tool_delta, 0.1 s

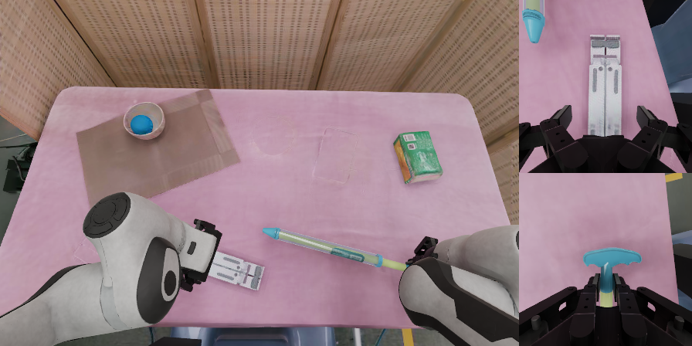R 375 689 30, 1 100 -2, -26 -2 -97, 17. L -119 670 51, 25 96 -10, -29 -3 -96, 85. Camera 762, 1 93 37, 100 -1 0

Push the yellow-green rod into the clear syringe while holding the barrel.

R547506493501499490483 L498504496503499501500
